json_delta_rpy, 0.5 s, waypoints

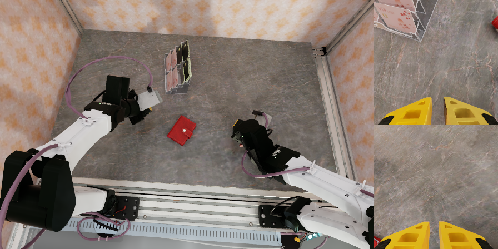R 296 -137 91, 77 9 -63, -22 -89 -40, 9. L 349 209 91, 51 -35 -79, -81 -51 -30, 11. Camera 8 51 780, 37 1 -93, 6 -100 1

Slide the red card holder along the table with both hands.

{"right": {"position": {"x": -28.1, "y": 62.4, "z": -3.7}, "rotation": {"roll": 7.4, "pitch": 5.9, "yaw": -3.4}, "grip": 0.00}, "left": {"position": {"x": -19.9, "y": -37.0, "z": -7.8}, "rotation": {"roll": 7.4, "pitch": 10.2, "yaw": -24.3}, "grip": 0.55}}
